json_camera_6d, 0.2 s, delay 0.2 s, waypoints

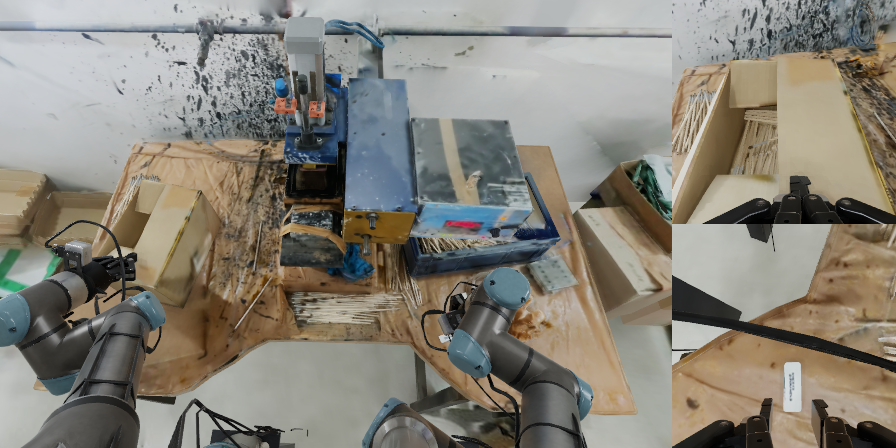R 308 268 921, 1 50 86, -29 -83 48, 36. L -496 84 894, 16 -25 96, 98 19 -11, 1. Camera 996, 0 -50 -87
{"right": {"position": [0.308, 0.268, 0.921], "rotation": [-0.956, 0.256, -0.143, -0.293, -0.826, 0.482], "gripper": 0.036}, "left": {"position": [-0.496, 0.084, 0.894], "rotation": [0.153, -0.949, -0.274, 0.976, 0.188, -0.109], "gripper": 0.001}}

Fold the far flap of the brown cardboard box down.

{"right": {"position": [0.308, 0.267, 0.920], "rotation": [-0.957, 0.255, -0.142, -0.292, -0.827, 0.482], "gripper": 0.036}, "left": {"position": [-0.596, 0.086, 0.874], "rotation": [0.327, -0.855, -0.402, 0.849, 0.453, -0.273], "gripper": 0.040}}
